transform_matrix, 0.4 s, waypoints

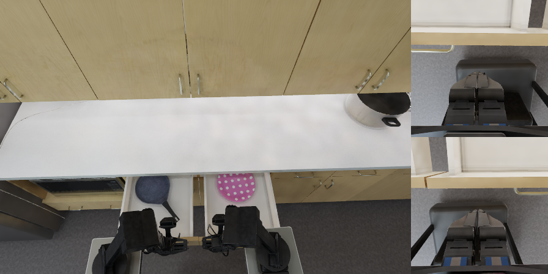R 71 -110 32, 22 1 -98, -3 -100 -2, 0. L 71 102 15, 17 0 -99, -2 -100 0, 0. Camera -86 -48 1179, 54 -3 -84, -7 -100 -1
right matrix: 0.976 -0.027 0.216 0.071 -0.030 -0.999 0.012 -0.110 0.215 -0.018 -0.976 0.032; gripper: 0.000
left matrix: 0.986 -0.025 0.166 0.071 -0.025 -1.000 0.000 0.102 0.166 -0.004 -0.986 0.015; gripper: 0.000

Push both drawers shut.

right matrix: 0.986 -0.006 0.167 0.062 -0.005 -1.000 -0.004 -0.119 0.167 0.003 -0.986 0.014
left matrix: 0.990 -0.034 0.140 0.069 -0.035 -0.999 0.006 0.105 0.140 -0.011 -0.990 0.006
